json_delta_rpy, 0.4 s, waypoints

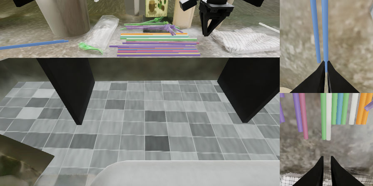R 556 -176 28, -1 -1 -100, 100 2 -1, 11. L 452 547 21, 24 6 -97, -94 -25 -25, 3. Base. Camera 63 59 225, 70 0 -72, 0 -100 0

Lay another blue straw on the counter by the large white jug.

{"right": {"position": {"x": -1.9, "y": 3.1, "z": -3.3}, "rotation": {"roll": 0.1, "pitch": 0.8, "yaw": 0.2}, "grip": 0.13}, "left": {"position": {"x": -0.3, "y": 0.6, "z": -1.3}, "rotation": {"roll": 0.0, "pitch": -0.1, "yaw": 0.0}, "grip": 0.02}}
